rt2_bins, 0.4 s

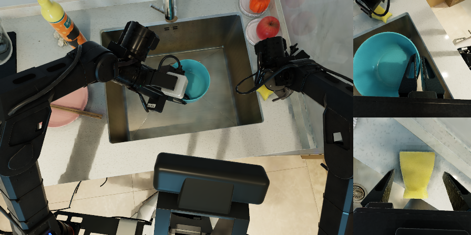R 477 -241 34, 31 -34 -89, -68 -73 4, 80. L 354 35 163, -11 -78 -61, -98 19 -8, 6. Camera 205 33 716, 18 2 -98, 12 -99 0

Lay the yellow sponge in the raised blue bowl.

0 131 126 121 128 128 128 37 128 128 128 128 128 128 255
